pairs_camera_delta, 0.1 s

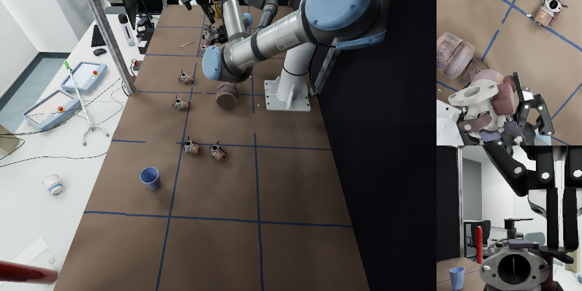R -56 -563 1200, -74 55 -37, -67 -61 42, 66. L -32 -646 1170, 32 39 86, -45 -73 50, 7. Camera 1017, -1 -56 -83

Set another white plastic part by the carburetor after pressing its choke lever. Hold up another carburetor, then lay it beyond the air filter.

R: position x=+0 y=+0 z=+0 rotation rx=+0.0 ry=+0.0 rz=-0.1 grip=-40 | L: position x=+2 y=+2 z=+2 rotation rx=-0.1 ry=+0.1 rz=-0.1 grip=-7
